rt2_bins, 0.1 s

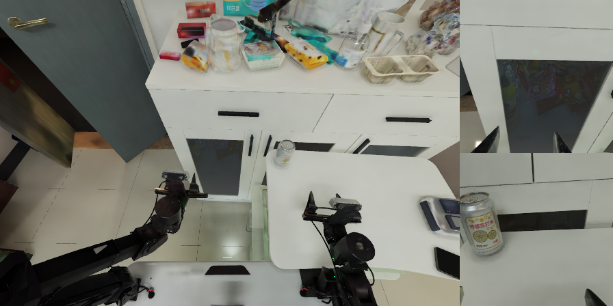R 245 -318 403, 99 -7 -14, -8 -99 -7, 88. L 324 136 406, 96 -13 -24, -13 -99 1, 38. Camera 25 -7 993, 55 0 -83, -1 -100 0

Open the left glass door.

0 128 128 128 128 128 128 0 133 118 127 129 131 127 145
